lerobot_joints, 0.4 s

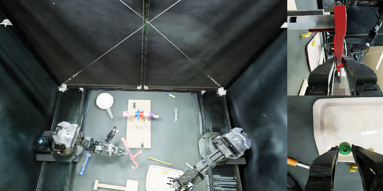R joints 35 6 27 2 56 -46, -199 -198 61, -2 -3 -100, 14 99 -3, 21. L joints -10 20 66 -6 -86 -90, -54 70 120, -8 -100 0, 2 0 100, 8. Camera -218 11 1249, 43 -1 -90, 2 -100 2
{"right_j1.pos": 35.4, "right_j2.pos": 5.9, "right_j3.pos": 27.5, "right_j4.pos": 1.8, "right_j5.pos": 56.0, "right_j6.pos": -46.3, "right_grip.pos": 35, "left_j1.pos": -10.1, "left_j2.pos": 20.3, "left_j3.pos": 65.6, "left_j4.pos": -5.9, "left_j5.pos": -86.0, "left_j6.pos": -89.8, "left_grip.pos": 13}

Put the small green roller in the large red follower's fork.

{"right_j1.pos": 22.2, "right_j2.pos": 6.3, "right_j3.pos": 21.3, "right_j4.pos": 1.5, "right_j5.pos": 61.9, "right_j6.pos": -45.5, "right_grip.pos": 0, "left_j1.pos": -10.1, "left_j2.pos": 20.3, "left_j3.pos": 65.6, "left_j4.pos": -5.9, "left_j5.pos": -86.0, "left_j6.pos": -89.8, "left_grip.pos": 0}
